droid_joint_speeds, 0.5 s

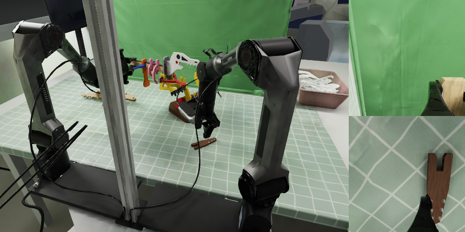R joints 35 98 -62 1 57 -100, 251 -114 66, 2 2 -100, 71 70 3, 52. L joints -4 95 -39 8 -52 -102, 458 241 210, 99 -16 -2, 4 7 100, 24. Camera -390 -207 531, 81 25 -54, 29 -96 0

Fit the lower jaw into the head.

[-0.01, 0.00, 0.00, 0.01, 0.00, -0.02, 0.48, 0.00, 0.00, 0.00, 0.00, 0.00, 0.00, 1.00]
